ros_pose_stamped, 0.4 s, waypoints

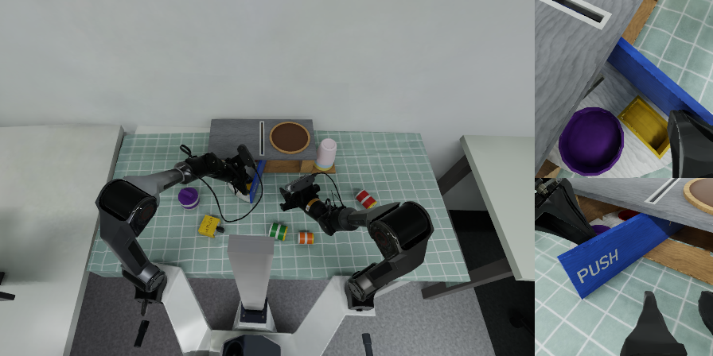R 304 -96 94, 72 49 -50, 56 -83 -1, 40. L 332 38 90, 28 -50 -82, -87 -49 1, 0. Camera -162 -24 914, 52 0 -85, 3 -100 2
right_pose: {position: {x: 0.3040, y: -0.0960, z: 0.0936}, orientation: {x: -0.830, y: -0.249, z: -0.476, w: 0.150}}
right_gripper: {position: 0.0396}
left_pose: {position: {x: 0.3319, y: 0.0384, z: 0.0900}, orientation: {x: 0.824, y: -0.479, z: 0.259, w: 0.154}}
left_gripper: {position: 0.0000}

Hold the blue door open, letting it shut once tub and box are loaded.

right_pose: {position: {x: 0.2858, y: -0.1033, z: 0.0893}, orientation: {x: -0.833, y: -0.266, z: -0.460, w: 0.154}}
right_gripper: {position: 0.0397}
left_pose: {position: {x: 0.3378, y: -0.0041, z: 0.0885}, orientation: {x: 0.851, y: -0.432, z: 0.266, w: 0.139}}
